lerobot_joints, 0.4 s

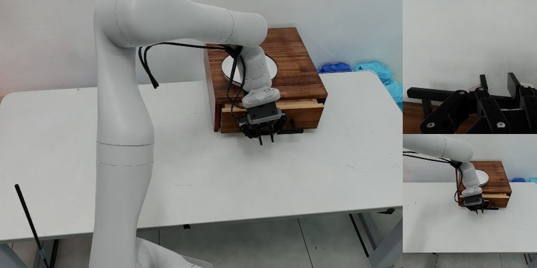R joints 58 81 291 84 171 -50 -140, 545 -8 68, 11 -23 -97, -42 87 -26, 31. Camera -179 -82 863, 63 24 -74, 36 -93 0
{"j1.pos": 57.7, "j2.pos": 80.8, "j3.pos": 290.5, "j4.pos": 84.5, "j5.pos": 171.3, "j6.pos": -50.5, "j7.pos": -140.1, "grip.pos": 35}

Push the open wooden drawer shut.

{"j1.pos": 55.0, "j2.pos": 80.2, "j3.pos": 290.3, "j4.pos": 78.9, "j5.pos": 170.9, "j6.pos": -53.4, "j7.pos": -141.7, "grip.pos": 34}
